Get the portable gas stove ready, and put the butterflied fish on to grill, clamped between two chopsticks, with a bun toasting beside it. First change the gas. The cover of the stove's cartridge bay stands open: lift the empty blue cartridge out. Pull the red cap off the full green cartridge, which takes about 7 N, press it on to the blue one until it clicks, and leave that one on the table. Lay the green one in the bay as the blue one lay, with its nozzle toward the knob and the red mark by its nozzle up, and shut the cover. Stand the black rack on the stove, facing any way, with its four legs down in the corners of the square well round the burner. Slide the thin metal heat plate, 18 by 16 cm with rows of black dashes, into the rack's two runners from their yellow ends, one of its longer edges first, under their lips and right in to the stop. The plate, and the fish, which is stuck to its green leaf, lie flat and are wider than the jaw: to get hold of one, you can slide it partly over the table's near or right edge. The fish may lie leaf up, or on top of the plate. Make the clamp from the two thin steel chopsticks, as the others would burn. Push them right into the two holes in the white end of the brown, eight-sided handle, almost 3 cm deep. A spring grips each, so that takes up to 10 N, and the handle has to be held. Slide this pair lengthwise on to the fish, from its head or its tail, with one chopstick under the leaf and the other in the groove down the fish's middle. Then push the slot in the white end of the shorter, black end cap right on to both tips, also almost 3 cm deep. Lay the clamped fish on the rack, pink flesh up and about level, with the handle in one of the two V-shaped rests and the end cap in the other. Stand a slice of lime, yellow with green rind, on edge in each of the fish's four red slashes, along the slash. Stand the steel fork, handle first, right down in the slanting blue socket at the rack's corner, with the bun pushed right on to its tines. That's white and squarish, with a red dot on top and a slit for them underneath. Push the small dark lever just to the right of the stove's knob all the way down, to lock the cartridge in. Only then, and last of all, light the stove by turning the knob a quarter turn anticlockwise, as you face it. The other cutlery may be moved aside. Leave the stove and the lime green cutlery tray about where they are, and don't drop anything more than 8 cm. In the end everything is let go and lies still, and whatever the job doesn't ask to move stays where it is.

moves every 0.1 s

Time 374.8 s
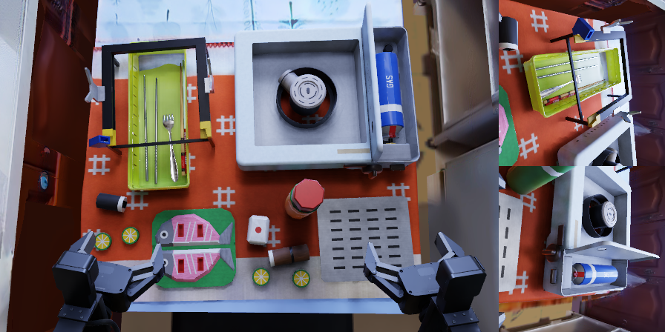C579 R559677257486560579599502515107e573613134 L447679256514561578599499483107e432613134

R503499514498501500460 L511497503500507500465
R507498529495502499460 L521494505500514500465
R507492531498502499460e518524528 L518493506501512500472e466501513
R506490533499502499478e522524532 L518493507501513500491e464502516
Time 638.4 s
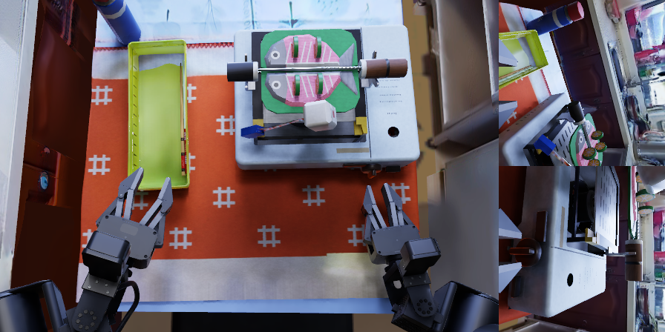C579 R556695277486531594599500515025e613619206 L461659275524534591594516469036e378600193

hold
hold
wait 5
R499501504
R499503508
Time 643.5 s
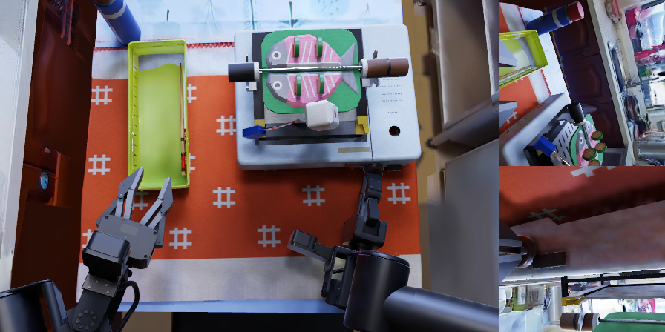C579 R555697282526516595509401514008e595631213 L461659275524534591594516469036e378600193

R500499500502502481492
R500499500502501488492
R500499500501500496492
hold
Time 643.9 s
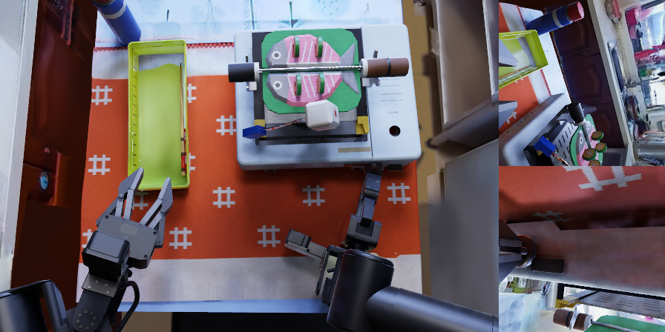C579 R555697282529512595496401513008e590634211 L461659275524534591594516469036e378600193

hold
R500499500
R499500500
R499500500501500499518
R499500500501500499518e498503494
R499500500500500500515e499502494
R499504496
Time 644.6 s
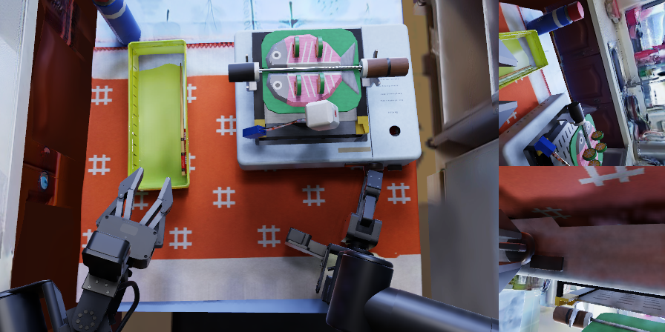C579 R555697283529510595495401512025e590634210 L461659275524534591594516469036e378600193

R498503497
R499502497
R499502498
R496501489
R494500480
R495491473500500506500
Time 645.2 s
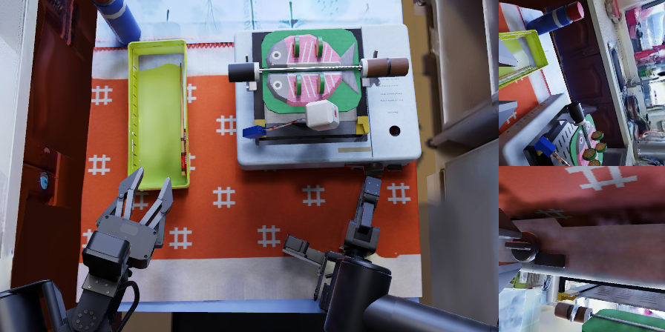C579 R554695279528510595497401511025e591634207 L461659275524534591594516469036e378600193

R499482472501501511500e517498465
R504475473503502513500e521495459
R506475470502503515500
R504485482501501509500
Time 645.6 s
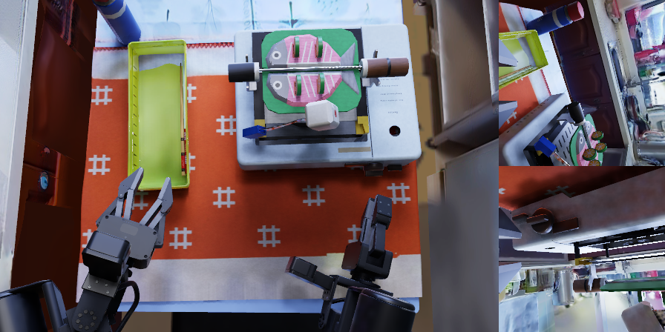C579 R555685270529510595514401506025e598632196 L461659275524534591594516469036e378600193

R501497492
R500502497
R499502497
R499502498
R499502498
R499502498
R499502498
R499502498
R499502498
R499501498
